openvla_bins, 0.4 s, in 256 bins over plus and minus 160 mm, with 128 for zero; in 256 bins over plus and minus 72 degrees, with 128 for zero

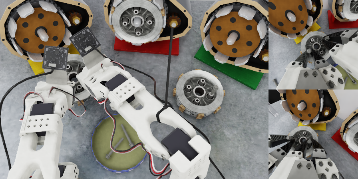R -96 -53 551, -47 -27 84, 78 -57 26, 4. L -141 -14 537, -6 -32 94, 99 9 9, 5. Camera 567, 1 -42 -91

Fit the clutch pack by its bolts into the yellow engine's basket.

132 129 110 148 117 128 1 129 126 112 144 120 146 1
